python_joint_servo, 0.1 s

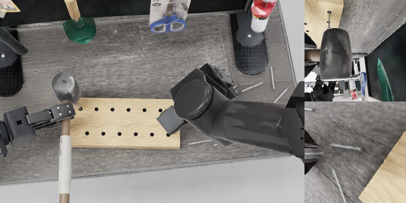R joints -65 -11 121 -58 9 39 53, 505 -205 18, 22 -42 -88, 88 47 0, 19. L joints -26 30 -21 -57 73 64 -37, 460 151 127, 29 -91 -29, -2 -30 95, 21. Camera 162 7 1112, 29 -3 -96, -11 -99 0
right.servo_j([-1.130, -0.198, 2.120, -1.014, 0.159, 0.688, 0.924])
right.gripper.move(0.019)
left.servo_j([-0.457, 0.525, -0.372, -0.987, 1.278, 1.111, -0.644])
left.gripper.move(0.021)

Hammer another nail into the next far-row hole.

right.servo_j([-1.108, -0.205, 2.078, -1.008, 0.208, 0.679, 0.948])
left.servo_j([-0.451, 0.526, -0.371, -0.990, 1.279, 1.110, -0.646])
left.gripper.move(0.000)
